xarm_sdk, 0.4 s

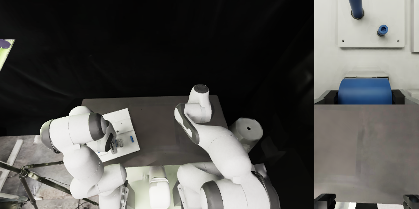R 331 -251 311, 1 -1 -100, 2 -100 1, 78. L 305 269 58, 1 0 -100, 96 28 1, 58. Camera -178 -7 1208, 57 -4 -82, -6 -100 1
right.set_servo_cartesian([330.5, -250.6, 310.8, 179.6, -0.5, 1.1])
right.set_gripper_position(850)
left.set_servo_cartesian([304.7, 268.8, 57.9, 179.5, 0.2, 106.5])
left.set_gripper_position(629)

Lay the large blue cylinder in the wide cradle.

left.set_servo_cartesian([308.3, 265.5, 56.8, 179.7, -0.1, 106.2])
left.set_gripper_position(566)
